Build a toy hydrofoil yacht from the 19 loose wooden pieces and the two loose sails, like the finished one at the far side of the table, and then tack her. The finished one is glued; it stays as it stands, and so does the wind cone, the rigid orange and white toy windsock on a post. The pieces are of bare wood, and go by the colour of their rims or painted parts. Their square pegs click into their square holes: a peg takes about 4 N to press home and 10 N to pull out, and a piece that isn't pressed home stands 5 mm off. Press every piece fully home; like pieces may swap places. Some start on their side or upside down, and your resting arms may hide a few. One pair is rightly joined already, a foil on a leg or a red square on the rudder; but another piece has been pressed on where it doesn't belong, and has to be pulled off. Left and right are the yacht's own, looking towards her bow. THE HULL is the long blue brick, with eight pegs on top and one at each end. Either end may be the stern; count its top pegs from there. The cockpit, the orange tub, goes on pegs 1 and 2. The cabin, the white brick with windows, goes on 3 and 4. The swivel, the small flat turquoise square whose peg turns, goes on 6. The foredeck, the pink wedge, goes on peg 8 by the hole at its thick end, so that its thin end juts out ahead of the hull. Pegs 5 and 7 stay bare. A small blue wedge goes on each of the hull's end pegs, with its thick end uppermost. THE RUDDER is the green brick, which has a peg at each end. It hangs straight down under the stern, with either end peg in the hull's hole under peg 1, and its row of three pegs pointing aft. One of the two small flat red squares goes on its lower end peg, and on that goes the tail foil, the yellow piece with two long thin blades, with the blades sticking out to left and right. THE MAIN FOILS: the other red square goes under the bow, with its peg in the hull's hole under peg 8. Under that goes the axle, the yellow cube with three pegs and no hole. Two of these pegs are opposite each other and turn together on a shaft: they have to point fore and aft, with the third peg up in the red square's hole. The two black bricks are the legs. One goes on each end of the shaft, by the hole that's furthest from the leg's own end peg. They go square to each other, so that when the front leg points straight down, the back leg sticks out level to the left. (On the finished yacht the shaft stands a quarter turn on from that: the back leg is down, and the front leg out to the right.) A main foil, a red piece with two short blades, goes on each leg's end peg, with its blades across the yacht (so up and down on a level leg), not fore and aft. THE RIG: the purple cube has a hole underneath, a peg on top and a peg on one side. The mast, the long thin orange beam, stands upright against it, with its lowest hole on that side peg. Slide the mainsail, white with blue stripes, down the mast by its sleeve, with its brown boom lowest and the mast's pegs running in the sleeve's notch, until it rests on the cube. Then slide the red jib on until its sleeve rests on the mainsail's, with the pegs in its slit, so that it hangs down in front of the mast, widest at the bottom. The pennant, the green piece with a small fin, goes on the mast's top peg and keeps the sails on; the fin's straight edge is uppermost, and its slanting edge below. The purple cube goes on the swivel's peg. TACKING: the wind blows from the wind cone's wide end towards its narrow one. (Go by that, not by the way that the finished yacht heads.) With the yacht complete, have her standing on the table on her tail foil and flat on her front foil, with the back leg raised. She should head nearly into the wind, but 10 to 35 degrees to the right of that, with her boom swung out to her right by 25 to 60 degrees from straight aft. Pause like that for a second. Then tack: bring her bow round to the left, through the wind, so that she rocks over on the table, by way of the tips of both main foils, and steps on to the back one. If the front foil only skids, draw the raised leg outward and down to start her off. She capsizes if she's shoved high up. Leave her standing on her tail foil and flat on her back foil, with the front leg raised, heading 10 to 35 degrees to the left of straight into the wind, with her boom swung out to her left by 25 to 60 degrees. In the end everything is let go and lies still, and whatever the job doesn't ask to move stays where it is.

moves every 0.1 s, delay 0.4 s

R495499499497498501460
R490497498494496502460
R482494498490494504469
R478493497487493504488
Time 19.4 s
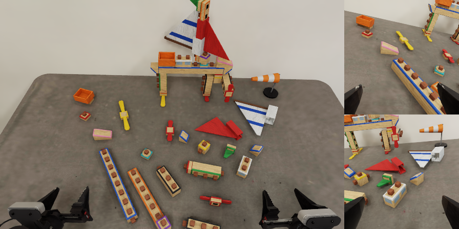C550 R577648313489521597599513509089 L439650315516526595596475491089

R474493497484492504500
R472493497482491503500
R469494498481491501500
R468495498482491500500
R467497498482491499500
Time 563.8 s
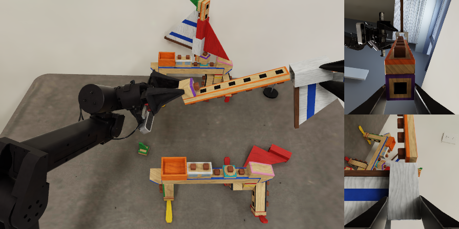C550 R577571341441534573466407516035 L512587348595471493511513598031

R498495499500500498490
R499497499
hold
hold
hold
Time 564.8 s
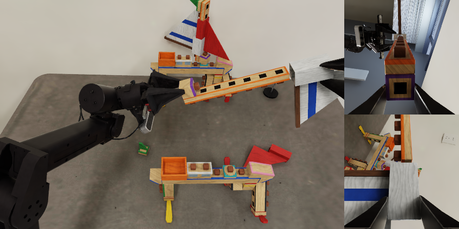C550 R576570341441535573464408516035 L512587348596471494510513599031

R498496493508517497490
R495495493509519497490
R496496498506513499490
R498496502504507501490
R497499503502502501490
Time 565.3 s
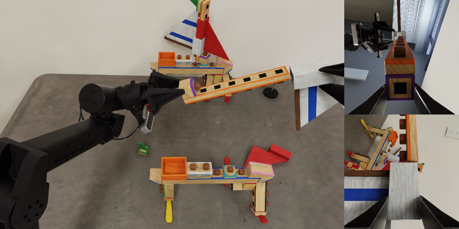C550 R575571338451534580463409516035 L512587348596471494510513599031

R495499501
R496498501
R496498502
R497498502
R497498503
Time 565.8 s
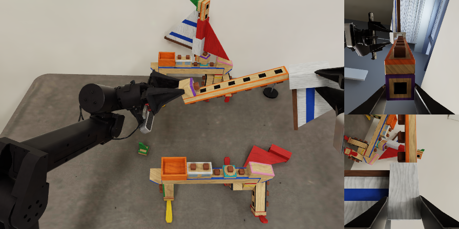C550 R574572338462531587463408516035 L512588349596471495510514599031

R498498505498493502490
R498499506495487502490 L500500498
R497500505494483503490 L500500498
R497502504493482503490
R496502501496488502490 L500500498
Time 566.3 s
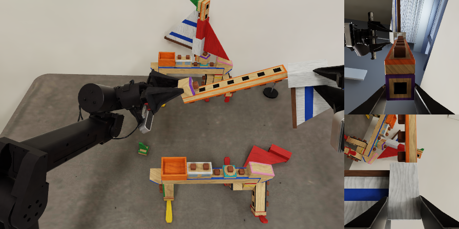C550 R574571340460531586464408516035 L512587349595471495509514599031

R495502498498493501490 L500501498
R494501497499495500490 L501500498
R492501498499495501490 L501500498
R491502497499496502490
R491501496500497502490
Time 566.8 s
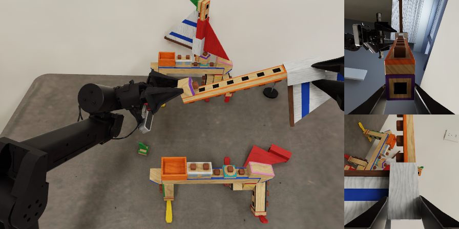C550 R574572343444536575463408516035 L511588349596471495509514599031

R491500497500497502490 L501498499
R491500497499496502490 L501498499
R491500497499496502490
R491500497499496502490 L501499499
R491500497499496502490 L501499499
